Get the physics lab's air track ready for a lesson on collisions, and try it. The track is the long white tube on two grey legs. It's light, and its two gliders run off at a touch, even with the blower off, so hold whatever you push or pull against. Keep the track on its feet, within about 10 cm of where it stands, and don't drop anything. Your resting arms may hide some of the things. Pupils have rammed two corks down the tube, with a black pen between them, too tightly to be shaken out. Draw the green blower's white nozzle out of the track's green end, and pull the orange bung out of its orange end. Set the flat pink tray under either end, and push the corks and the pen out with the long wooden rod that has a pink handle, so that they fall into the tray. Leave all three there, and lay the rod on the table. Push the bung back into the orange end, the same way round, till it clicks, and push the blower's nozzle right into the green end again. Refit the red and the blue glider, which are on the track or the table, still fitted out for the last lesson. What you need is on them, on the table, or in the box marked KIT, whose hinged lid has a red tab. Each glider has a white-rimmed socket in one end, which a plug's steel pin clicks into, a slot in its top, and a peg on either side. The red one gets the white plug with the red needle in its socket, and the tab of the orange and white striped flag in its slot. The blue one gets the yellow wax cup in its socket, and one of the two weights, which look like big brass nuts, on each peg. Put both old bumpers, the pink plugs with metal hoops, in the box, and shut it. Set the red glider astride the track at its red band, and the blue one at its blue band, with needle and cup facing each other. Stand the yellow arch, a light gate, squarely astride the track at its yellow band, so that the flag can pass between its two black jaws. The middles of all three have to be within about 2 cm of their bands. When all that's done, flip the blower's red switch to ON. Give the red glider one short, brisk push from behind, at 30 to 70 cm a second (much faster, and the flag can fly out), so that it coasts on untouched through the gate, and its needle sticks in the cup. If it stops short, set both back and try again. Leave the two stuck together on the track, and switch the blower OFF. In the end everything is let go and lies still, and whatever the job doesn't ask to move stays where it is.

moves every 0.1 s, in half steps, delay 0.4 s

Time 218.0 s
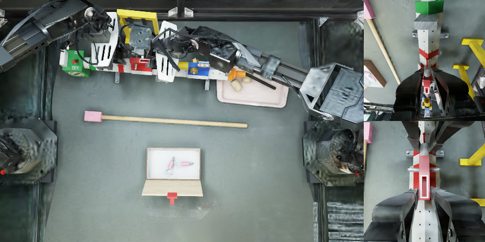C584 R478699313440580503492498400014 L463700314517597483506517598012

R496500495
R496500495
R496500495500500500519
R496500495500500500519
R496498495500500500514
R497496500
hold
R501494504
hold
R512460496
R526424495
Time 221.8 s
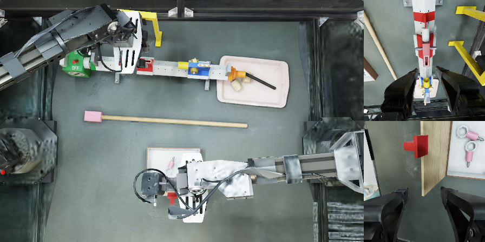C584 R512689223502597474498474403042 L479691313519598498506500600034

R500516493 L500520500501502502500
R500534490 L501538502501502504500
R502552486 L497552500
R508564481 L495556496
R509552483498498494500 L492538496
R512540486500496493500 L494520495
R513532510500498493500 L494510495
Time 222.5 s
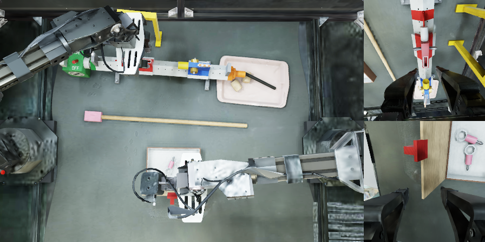C584 R510690223499597474498474403042 L480694313518598499507499600034

R514534532500498493500 L494510495
R512526551500498493500 L492508496498500501466
R509514561501500494500 L494508495498500501466
R512514561501500494500 L495504496498502501480
R511516567502502493500 L496504498500500500486
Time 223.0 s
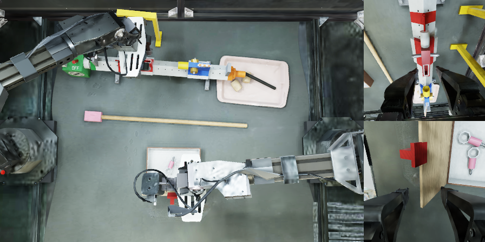C584 R510695223499596474499474404042 L480699313518598499507499600034

R511526570502502493500 L494504499500500500486
R512530564501500494500 L497500500500500500486
R513540556500500493500 L496502498
R513550553500500493500
R513562546500500493500
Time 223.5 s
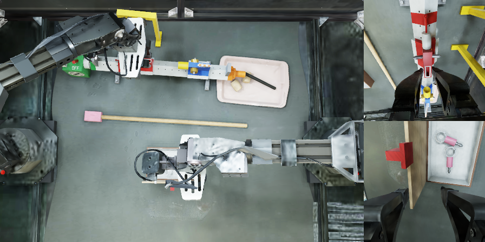C584 R510695236499596473499473404042 L480700313518598499507500600014

R510566540500500493500
R512572531500500493500
R512576526498500494500
R513572517498500494500
R515564509497500492500
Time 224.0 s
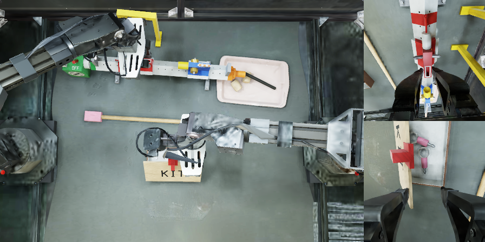C584 R510700248499597474499474403042 L480700313518598499507499600014

R512556503497500492500
R514556502498500491500
R514544499500500493500
R516534498500500493500
R518528497500500493500
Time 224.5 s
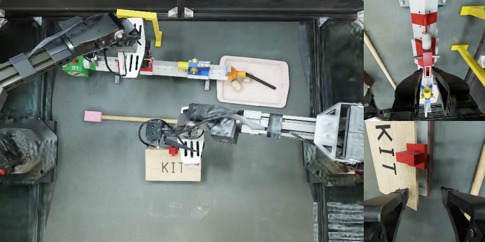C584 R510710253498596474499474404042 L480700313518598499507499600014

R516524498500500493500
R515522496498500494500
R515522496498500494500
R512518496498498494500
R507510500
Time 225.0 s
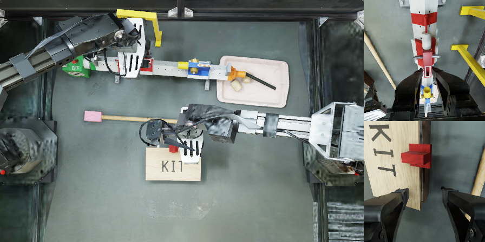C584 R510714254499597474499474403042 L480700313518598499507499600014

R503506500
hold
hold
hold
R500502500 L500462500
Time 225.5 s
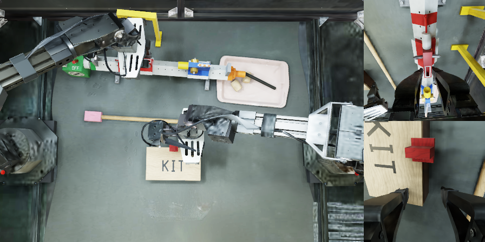C584 R511716253501596473498473404042 L480700313518598499507499600014

R501506502 L498422501
L493392500502538499490
L488376507504574495490
L480390510502594493490
L475404514501598494490
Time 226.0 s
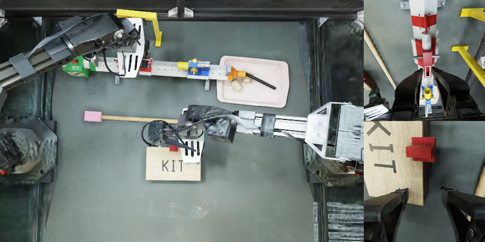C584 R512717253501596473498473404042 L479698312516599498507501600014

L474426515501600494490
L476448511499600496490
L476464511499600496490
L474474512500600497490
L474482512502600496490
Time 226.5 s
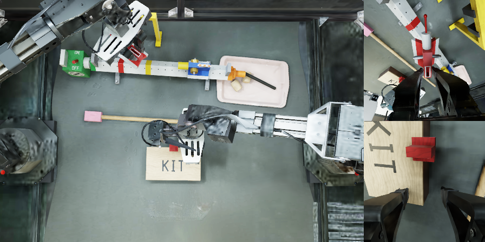C584 R512717253501596473499473404042 L474679312512599488567501574014

L473488514500600497490
L474490512503602498490
L474494512503602498490
L477500510503602498490
L479508506503602498490
